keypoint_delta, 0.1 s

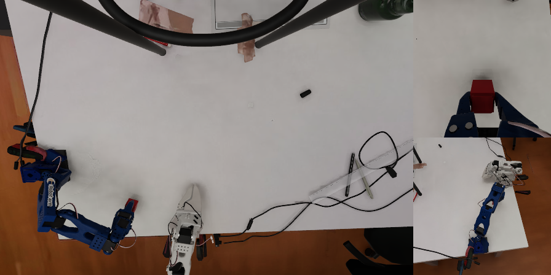R -230 698 -416, 0 100 -1, -30 0 -95, 30. Camera 751, 0 96 -27, 100 0 0

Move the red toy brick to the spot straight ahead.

R515501526489499472511500527
